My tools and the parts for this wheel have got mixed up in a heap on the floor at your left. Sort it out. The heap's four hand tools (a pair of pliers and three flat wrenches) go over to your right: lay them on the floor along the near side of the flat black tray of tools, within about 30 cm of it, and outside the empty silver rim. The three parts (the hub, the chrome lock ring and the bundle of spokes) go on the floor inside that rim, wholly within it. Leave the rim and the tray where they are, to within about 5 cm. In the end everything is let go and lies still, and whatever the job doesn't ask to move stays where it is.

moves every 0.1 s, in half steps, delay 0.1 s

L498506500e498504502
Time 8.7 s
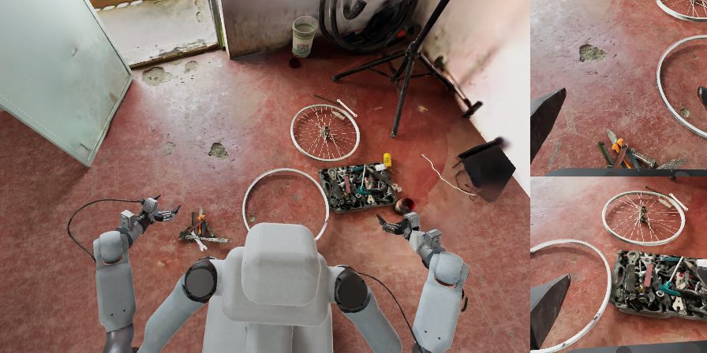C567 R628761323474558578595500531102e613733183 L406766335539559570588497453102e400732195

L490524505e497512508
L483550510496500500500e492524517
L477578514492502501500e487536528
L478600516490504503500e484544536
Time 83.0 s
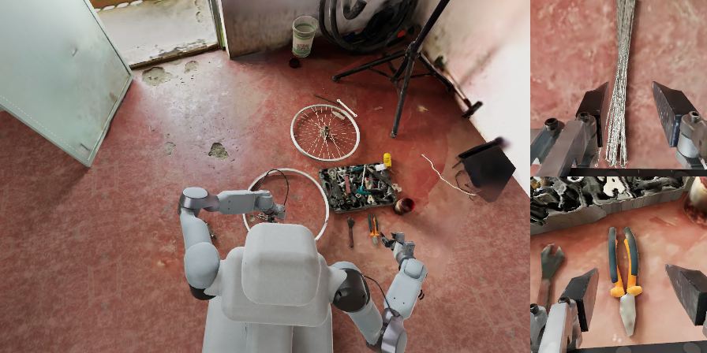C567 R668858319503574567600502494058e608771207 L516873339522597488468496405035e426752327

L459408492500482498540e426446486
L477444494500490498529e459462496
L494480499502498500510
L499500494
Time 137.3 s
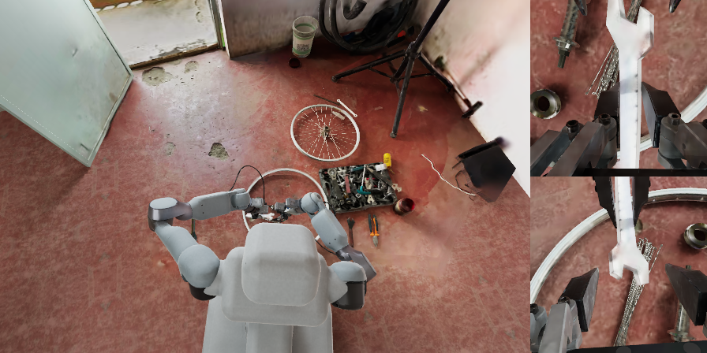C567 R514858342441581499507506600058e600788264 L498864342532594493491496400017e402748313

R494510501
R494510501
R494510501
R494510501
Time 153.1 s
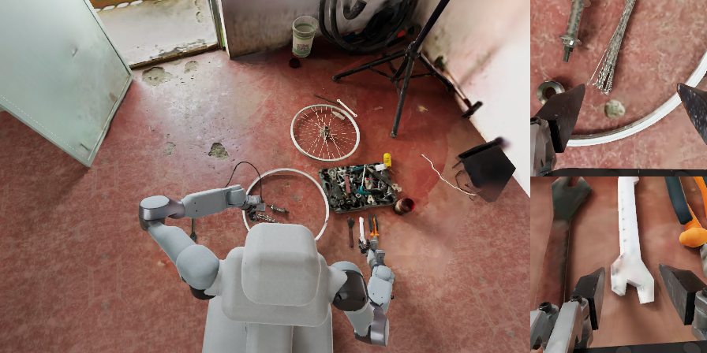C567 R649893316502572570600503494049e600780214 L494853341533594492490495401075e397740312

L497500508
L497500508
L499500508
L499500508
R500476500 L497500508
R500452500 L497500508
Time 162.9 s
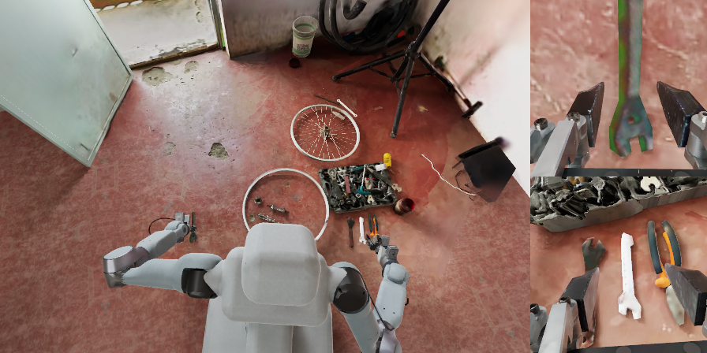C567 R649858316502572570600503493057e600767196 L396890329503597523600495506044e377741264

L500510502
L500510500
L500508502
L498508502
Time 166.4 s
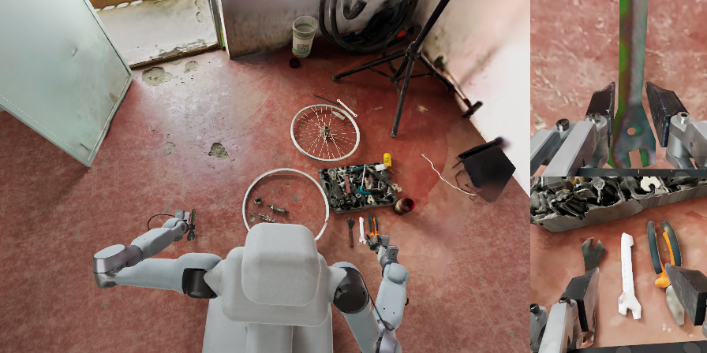C567 R649858316502572570600503493057e600767196 L401873329505598521600496496026e373729263

L555418510502524498490
L535452506502514500490
L517482506
L506498499
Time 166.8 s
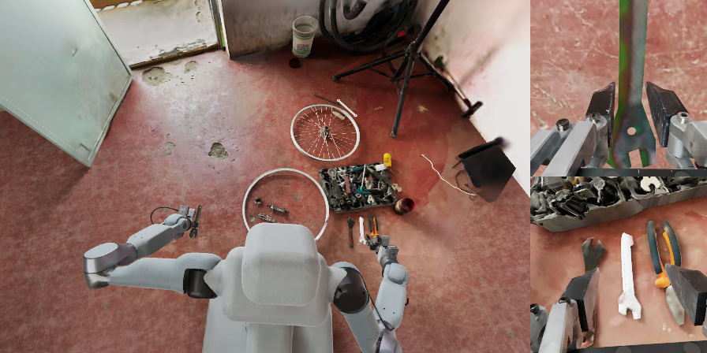C567 R649858316502572570600503493057e600767196 L407863331507597522599496486026e372721263

hold
hold
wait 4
L510502503500502498490e500504502
L541510510501510492490e503520506
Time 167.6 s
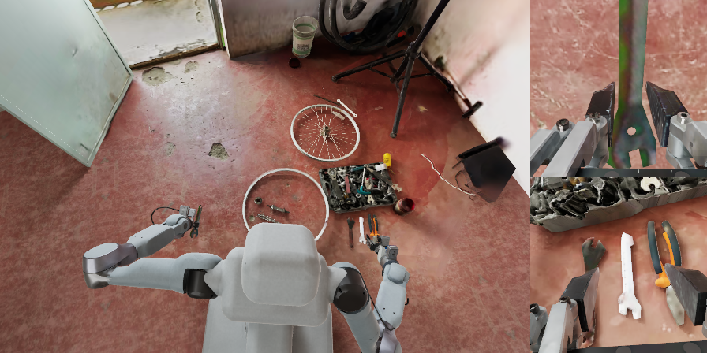C567 R649858316502572570600503493057e600767196 L408863330507597522599496485026e372723264

L589518525504522485490e507542513
L632522532508534481490e513560525
L669520538510544477490e520570540
L695514537509554475490e528574557
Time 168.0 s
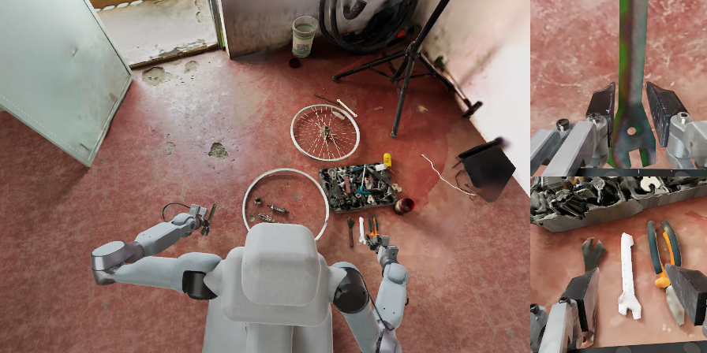C567 R649858316502572570600503493057e600767196 L433868336525594523591485462026e375732269

L711502536512564477490e538574576
L714492527512572483490e546564594
L701484517513576489490e556550607
L676480509513580495490e561532614
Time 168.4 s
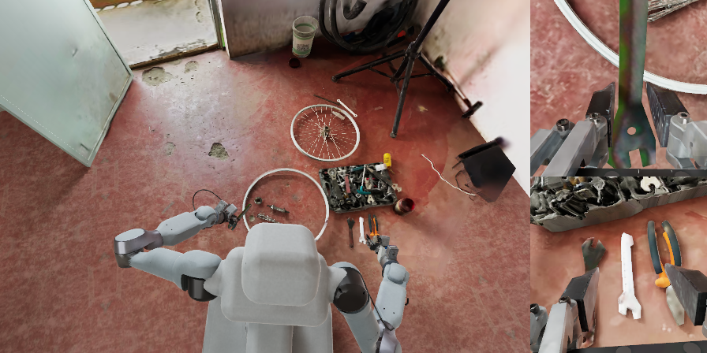C567 R649858316502572570600503493057e600767196 L476867339547588511558479421026e384744286

L637482505517578504490e565512616
L597484506517572510490e564494610
L563486507516564514490e559480598
L532492515514554519490e553474581
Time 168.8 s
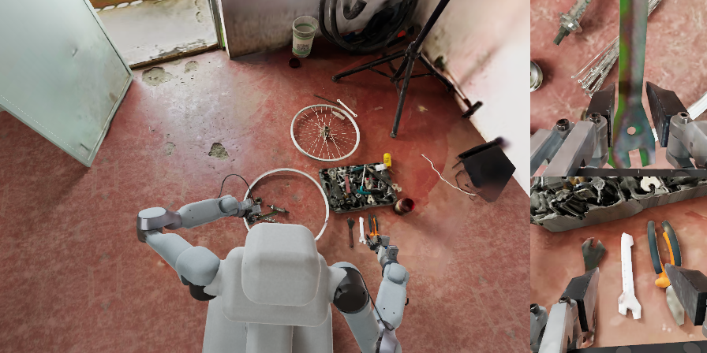C567 R649858316502572570600503493057e600767196 L496864339545589497515489402026e394747304

L514494517512540517490e541476562
L503496514507522511490e524482536
L497500508502508504490e510492515
L499500506
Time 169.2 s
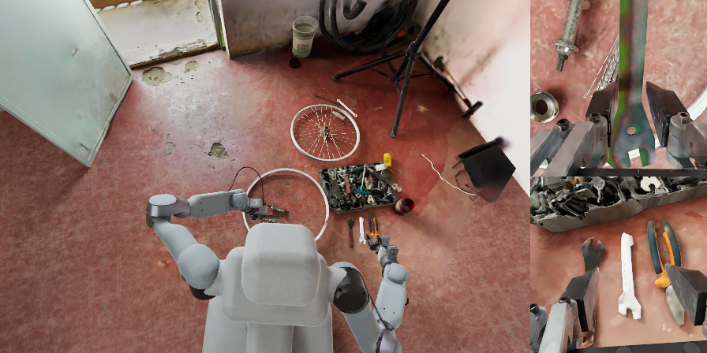C567 R649858316502572570600503493057e600767196 L498863342536593493491496401026e402743315

L498500504
L498498504
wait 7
R489502507500498500500e500502504
R461508528500490504500e503510514
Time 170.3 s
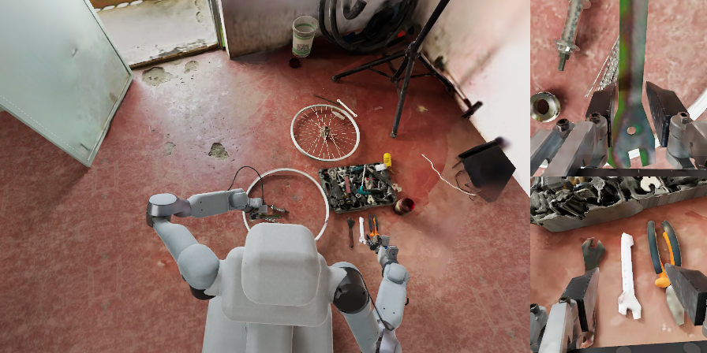C567 R648858316502572570600503494057e601768197 L498863342536593493491496400026e402743316

R418512559503482508500e509520527
R376514586503474512500e512528541
R338512602503466514500e514536555
R307502615505458513500e515540569
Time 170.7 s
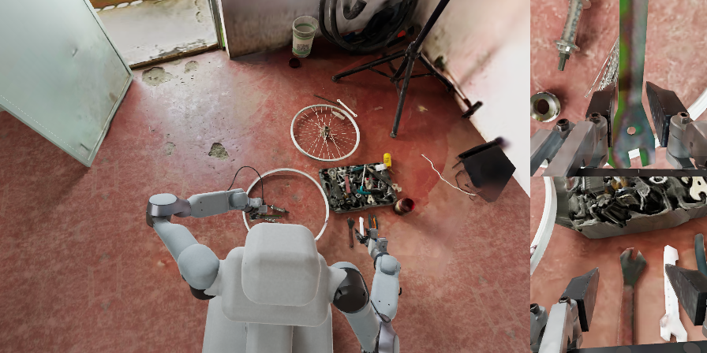C567 R626861330485570570599510511057e603772204 L498863342536593493491496400026e402743316

R285492614505450513500e519542580
R268482605505446512500e522538590
R264472590507442509500e525534598
R262464568507438505500e523528606
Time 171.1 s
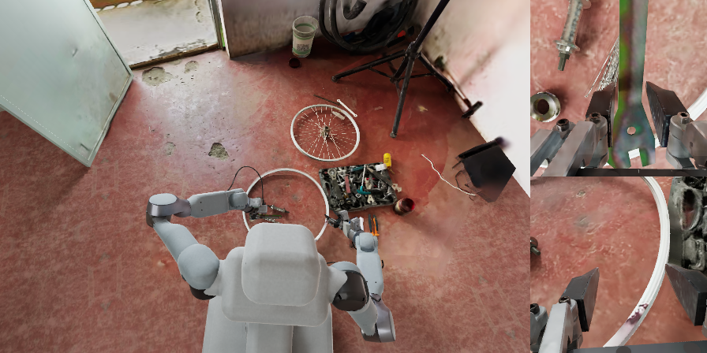C567 R581859351455566561587516547057e607779221 L498863342536593493491496400026e402743316

R275464544504436500500e524522610
R291462520504436496500e524512614
R317466500505438491500e526502610
R347476480505440487500e523494606
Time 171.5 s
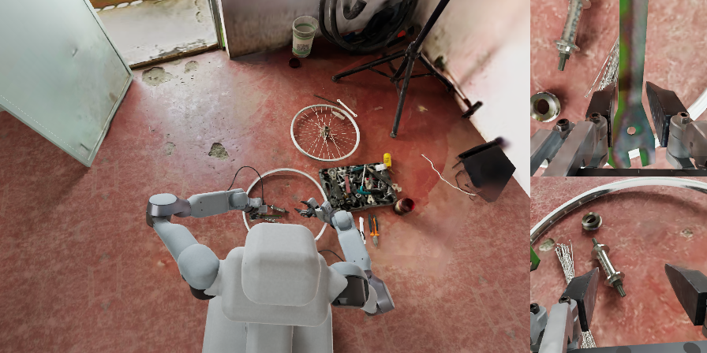C567 R545853355436566540563514577057e611782240 L498863342536593493491496400026e402743316

R378484467502444484500e523488602
R409494459502448480500e522480594
R435500459504454479500e519476584
R458506460502460480500e518474573
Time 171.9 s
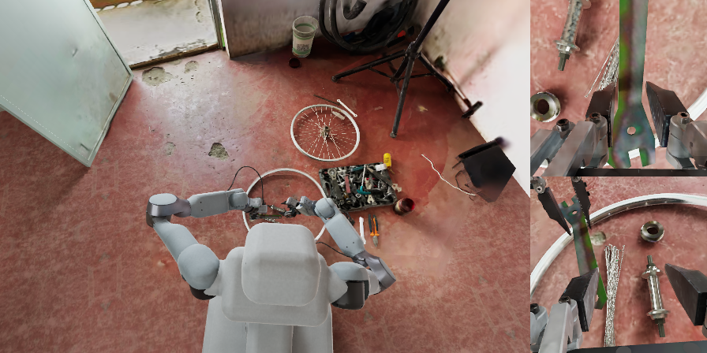C567 R523851349434573516531507595057e615780259 L498863342536593493491496400026e402743316

R478508462502466480500e515476563
R491508471502474484500e511478549
R498508478501482488500e508482535
R499506488501490492500e504490522
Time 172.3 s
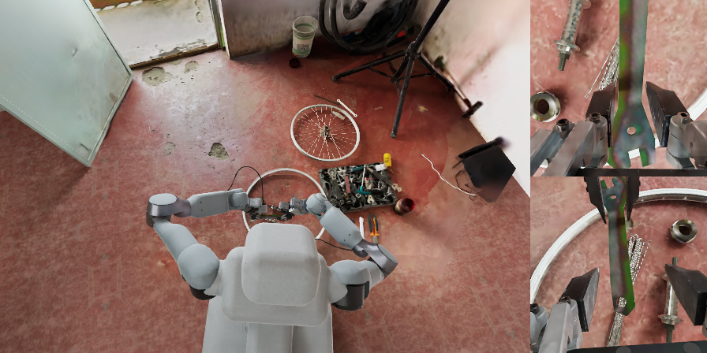C567 R519853342442582503509503600057e618775271 L498863342536593493491496400026e402743316

R500500496500496496500e501496510
hold
hold
hold
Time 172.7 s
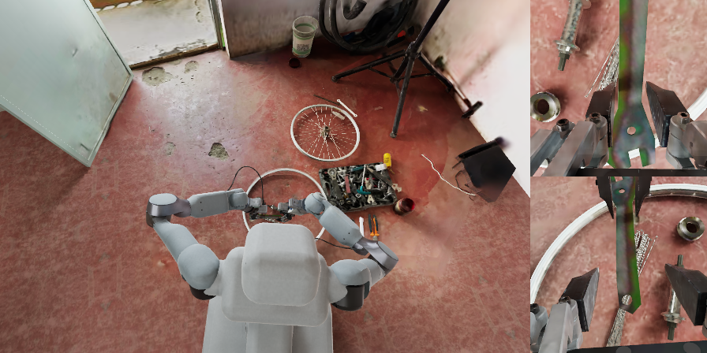C567 R519853341444583502507503600057e618775273 L498863342536593493491496400026e402743316

hold
R492508501
R486516501
R484520500
R486518500
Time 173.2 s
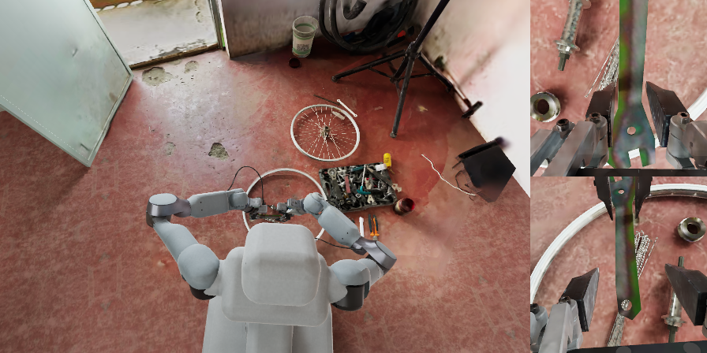C567 R517855342444583502507503600057e617776273 L498863342536593493491496400026e402743316

R486516500
R488516499
R490514499
R490514499502502500500
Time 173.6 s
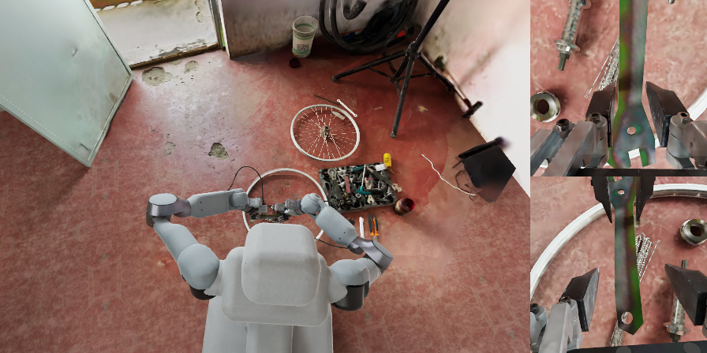C567 R515857342444583502507503600057e615777274 L498863342536593493491496400026e402743316

R492510497
R493508493
R492508497
R492510499
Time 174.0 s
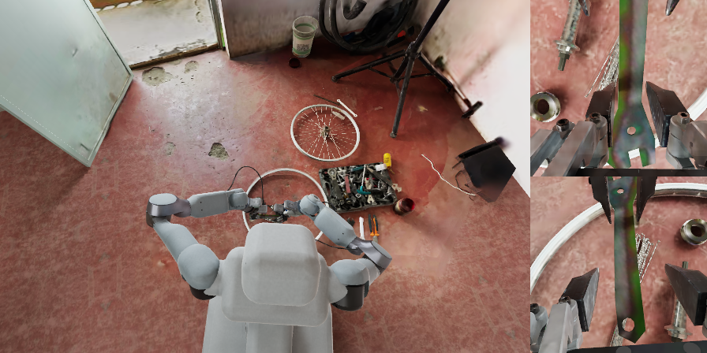C567 R514859342444583503508502600057e614778273 L498863342536593493491496400026e402743316

R492510497
R494510499
R492510497
R494510499
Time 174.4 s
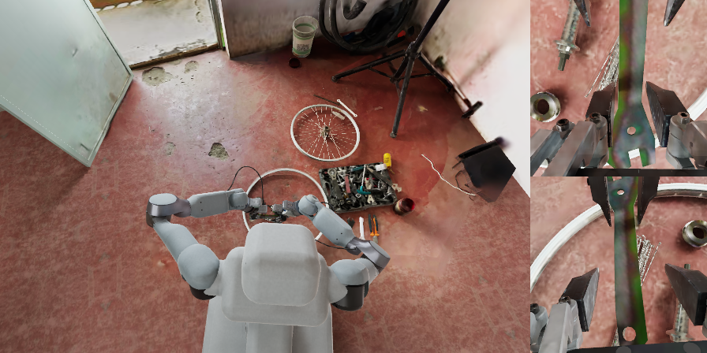C567 R513860342444583503508502600057e613779274 L498863342536593493491496400026e402743316

R492510497
R492510497
R492510497
R492510497
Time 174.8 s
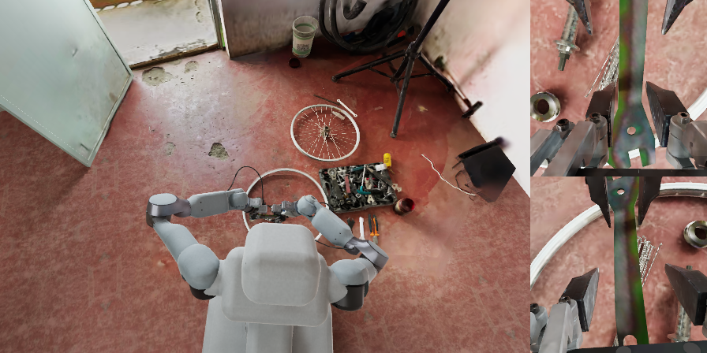C567 R511862342444583503508502600057e612779274 L498863342536593493491496400026e402743316

R494508497
R496506496500502500460
R498504498500502500460
R498502498498500502460
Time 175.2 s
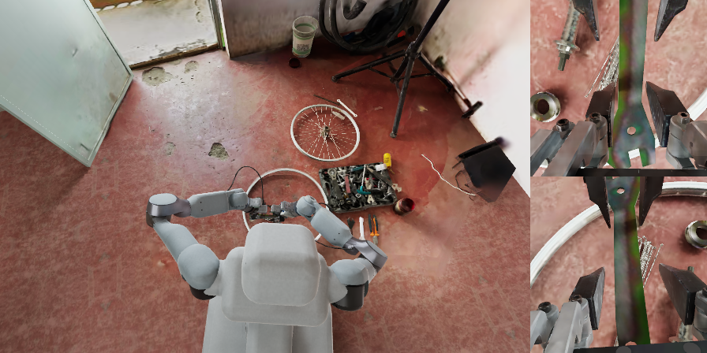C567 R511863342444583503509502600029e611780274 L498863342536593493491496400026e402743316

R496498500500500502472
R498500500500500500480
R498498500500500500480
R498498502500500500480
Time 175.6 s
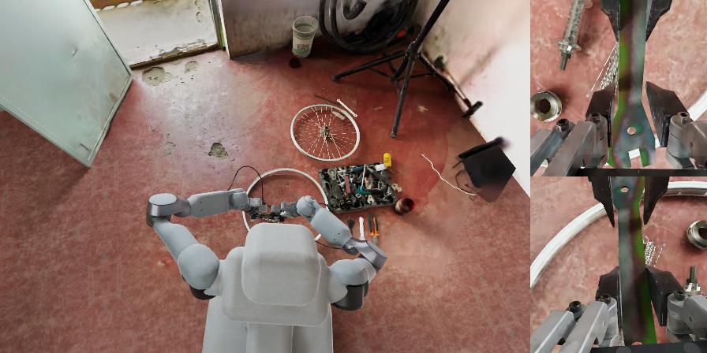C567 R511863341444583503509503600021e611780274 L498863343536593493491496400026e402742316

R498498502
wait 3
L502500498500500500520
L502500498500500500520
L502500498500500500518
L498502502500500502506
hold
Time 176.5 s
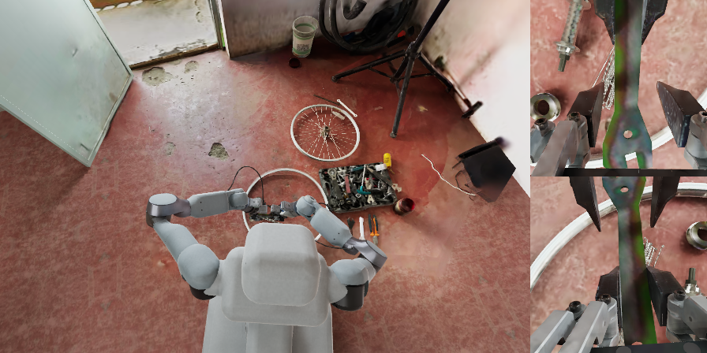C567 R510863342444583503509502600021e611780274 L498863342536593493491496401044e402743316

hold
L498500504
L498500504
L490480505502500500515
L482458504502500500515
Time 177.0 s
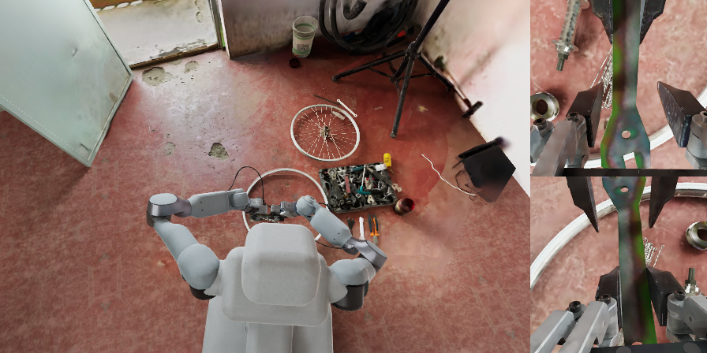C567 R510863342444583503509502600021e611780274 L498863342536593493491496401047e401742316

L479446506502500500526
L483444506500500500519
L490464505500500500512
L499484506e496482502
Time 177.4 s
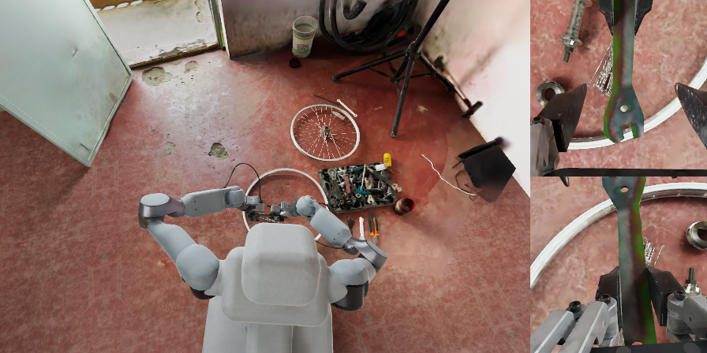C567 R510863342444583503509502600021e611780274 L494853342535593493491496401074e397737314

Le501490506
L500498504
hold
hold
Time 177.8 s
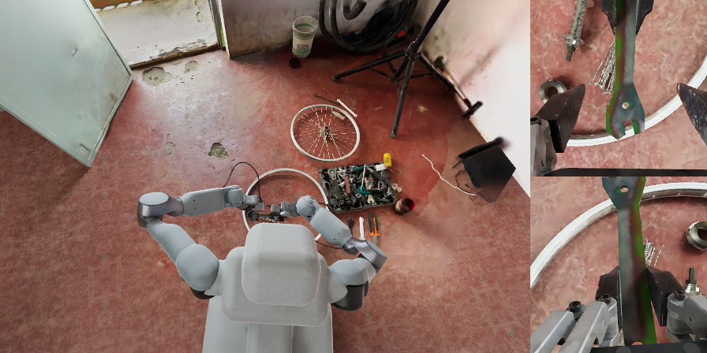C567 R510863342444583503509502600021e611780274 L494853342535593493491496401075e397735314

R502502496500502502490e503500494
R505506489501504506490e512496485
R510512481499510512490e523492471
R517516474500516516490e534488458
R529518469498524520490e540482445
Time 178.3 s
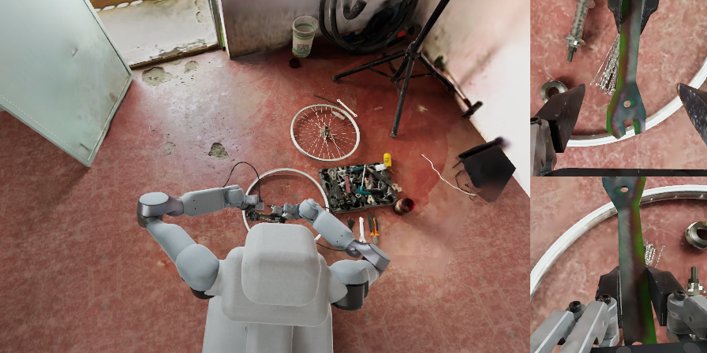C567 R512865340437577508516503599021e615778268 L494853343535593493491496401075e397735314

R539516468496532523490e548474437
R560514474496540523490e551466432
R580514477496550521490e555456430
R609516484496558517490e557446430
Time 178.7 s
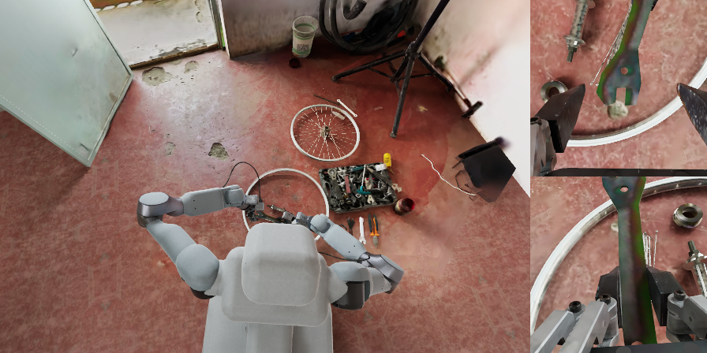C567 R523866336430566528544509589021e625771256 L494853343535593493491496401075e397735314

R637520483495564513490e553438434
R665524482493570507490e552432440
R690528472490572499490e547428447
R705528462489572493490e542428457
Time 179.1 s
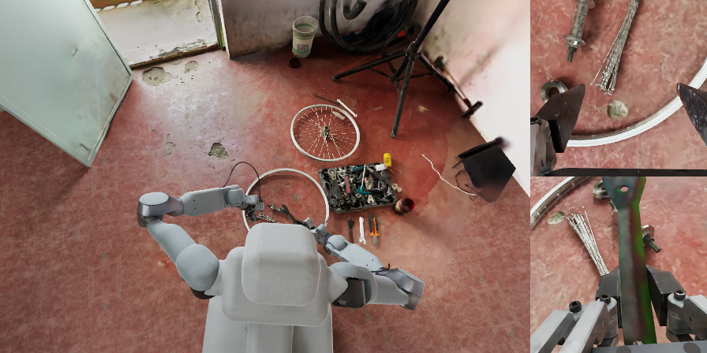C567 R550870335445563554578515561021e634760245 L494853343535593493491496401075e397735314

R712526449491570489490e537430466
R707522438490564485490e531434475
R688518430488554483490e526440483
R656508433490544485490e519450490
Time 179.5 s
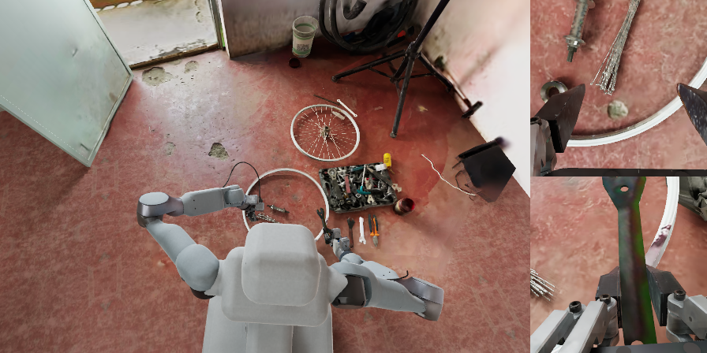C567 R598875324487572569599509510021e642746238 L494853343535593493491496401075e397735314

R615502445493534489490e513464495
R564502463495518492490e508478497
R523500486498506498490e502492498
R502500496
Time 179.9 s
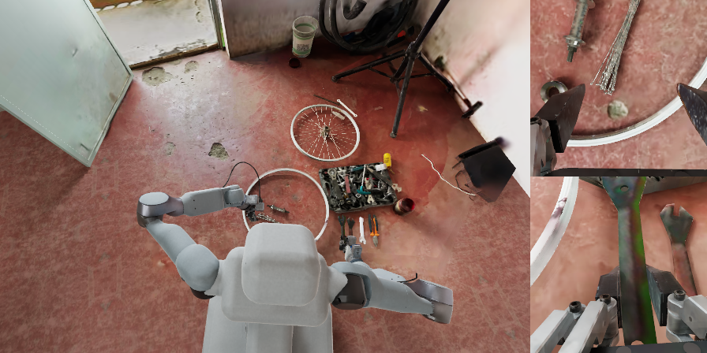C567 R614875317502574567600503494021e644740237 L494853343535593493491496401075e397735314

hold
hold
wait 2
R500512500
R500524500
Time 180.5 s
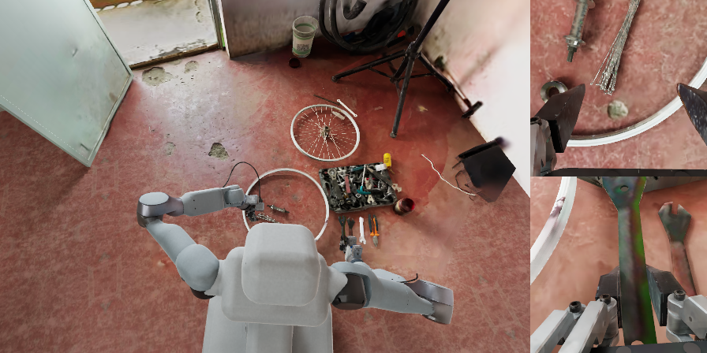C567 R614876316502574567600503493021e644741237 L494853343535593493491496401075e397735314

R500532502
R502530502
R502528500
R502522500
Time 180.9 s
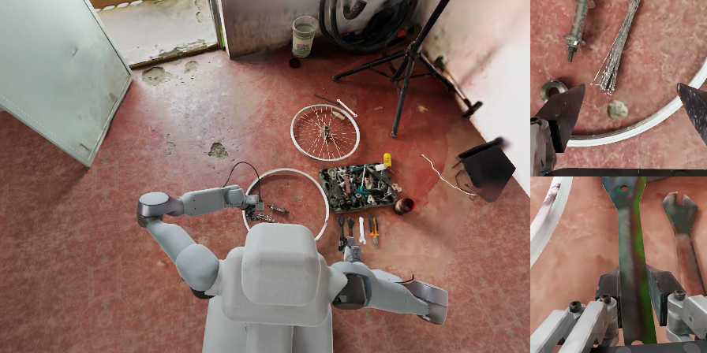C567 R614881316502574567600503493021e642745236 L494853343535593493491496401075e397735314

R502520502
R502520502
R500520502
R500518502
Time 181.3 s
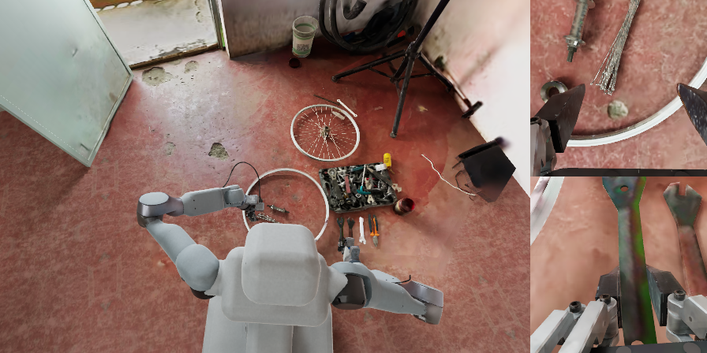C567 R614885316502574567600503493021e640748236 L494853343535593493491496401075e397735314

R500514502
R500514500
R500512502
R500510502
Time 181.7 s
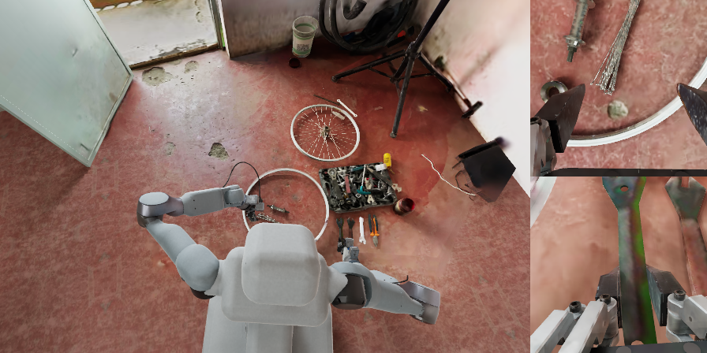C567 R614887316502574567600503493021e639751236 L494853343535593493491496401075e397735314

R500510502
R498510502
R498510502
R500510504
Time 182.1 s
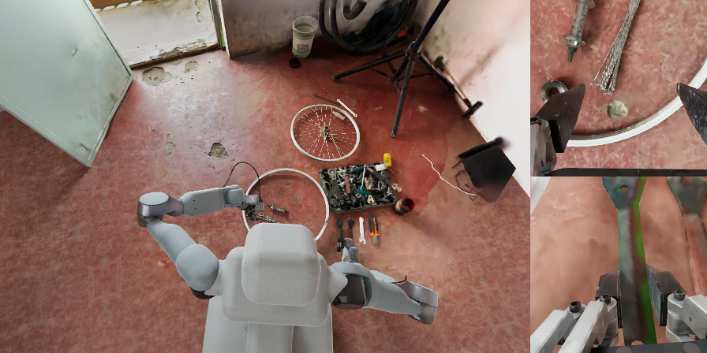C567 R614889316502575567600503493021e638752236 L494853343535593493491496401075e397735314

R500510502
R500510502
R498510502
R498510502
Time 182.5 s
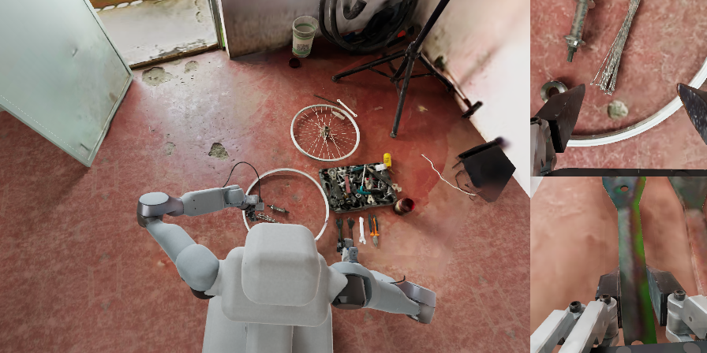C567 R614892316502575567600503493021e637754236 L494853343535593493491496401075e397735314

R498508504
R500506502
R498504502
hold
